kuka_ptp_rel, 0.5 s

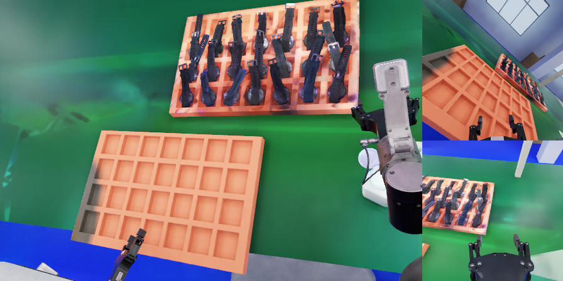R joints -7 18 0 -125 24 60 -8, 470 -235 179, 82 10 -57, 13 -99 2, 71. L joints 76 -7 -21 -126 -51 4 -28, 176 298 92, 92 -4 -39, 24 -74 63, 60. Camera 147 -204 863, 31 39 -87, 14 -92 -36

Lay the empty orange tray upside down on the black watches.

L: PTP_REL {A1 5.70, A2 1.69, A3 7.29, A4 11.73, A5 -20.06, A6 -9.82, A7 -16.76}
L: GRIP(59.8)
